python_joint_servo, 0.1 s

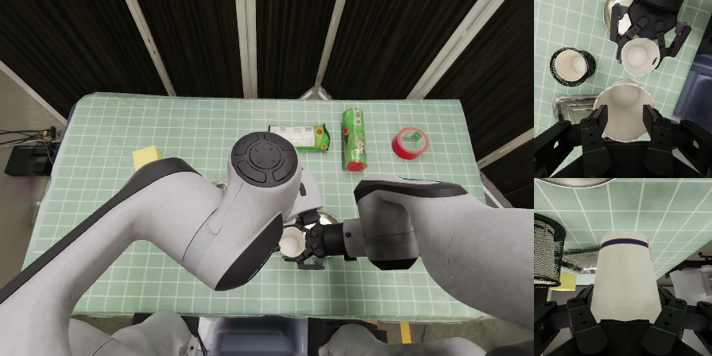R joints 26 -2 -24 -168 81 118 -29, 256 -57 123, -6 87 -48, -100 -7 0, 62. L joints -20 -34 -22 -153 -14 120 -5, 265 4 283, 0 0 -100, -95 -31 0, 42. Camera 138 -2 876, 36 1 -93, 6 -100 1
right.servo_j([0.451, -0.036, -0.414, -2.932, 1.407, 2.065, -0.509])
right.gripper.move(0.062)
left.servo_j([-0.349, -0.597, -0.380, -2.669, -0.243, 2.090, -0.081])
left.gripper.move(0.042)

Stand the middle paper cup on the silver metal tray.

right.servo_j([0.502, -0.037, -0.351, -2.966, 1.546, 2.093, -0.548])
left.servo_j([-0.303, -0.694, -0.352, -2.761, -0.254, 2.072, -0.158])
left.gripper.move(0.043)
